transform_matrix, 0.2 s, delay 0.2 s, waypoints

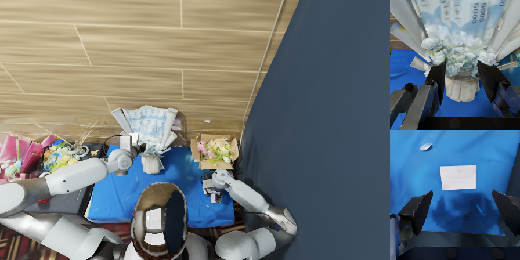R 373 -231 54, 8 -1 -100, 99 13 8, 74. L 541 205 361, 73 -3 -69, -4 -100 0, 40. Camera -80 -64 1286, 62 -3 -79, 0 -100 3
right matrix: -0.128 0.989 0.080 0.373 0.991 0.130 -0.012 -0.231 -0.022 0.077 -0.997 0.054; gripper: 0.074
left matrix: 0.686 -0.036 0.727 0.541 -0.024 -0.999 -0.027 0.205 0.727 0.001 -0.687 0.361; gripper: 0.040

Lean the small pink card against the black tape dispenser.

right matrix: -0.170 0.985 0.018 0.371 0.983 0.171 -0.070 -0.225 -0.072 0.005 -0.997 0.046; gripper: 0.073
left matrix: 0.690 -0.037 0.723 0.541 -0.026 -0.999 -0.026 0.205 0.723 -0.001 -0.690 0.361
